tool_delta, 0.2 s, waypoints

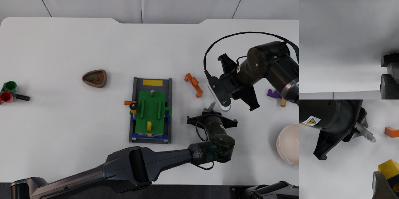R 227 641 295, -5 99 12, -46 -13 88, 25. L 211 825 292, 5 69 72, -100 0 7, 14. Camera 858, 0 92 38, 100 0 0

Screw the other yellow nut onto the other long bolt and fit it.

R510503520509501476475 L500500500500500500486
